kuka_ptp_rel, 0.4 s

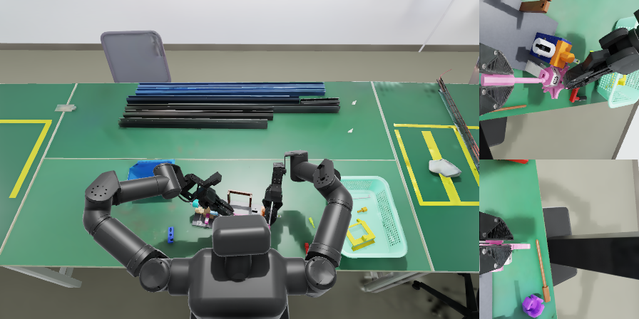R joints 86 -154 -44 -67 -42 -60 81, 298 -126 147, -70 11 -71, 16 99 0, 7. L joints 74 126 55 -117 77 22 -37, 320 42 197, -24 -73 -64, -93 -1 36, 16. Camera -161 -12 1384, 54 1 -84, 1 -100 -1

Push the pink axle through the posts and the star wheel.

R: GRIP(0.0)
L: PTP_REL {A1 9.20, A2 10.92, A3 -1.05, A4 11.73, A5 -3.96, A6 -8.40, A7 -2.89}
L: GRIP(0.0)
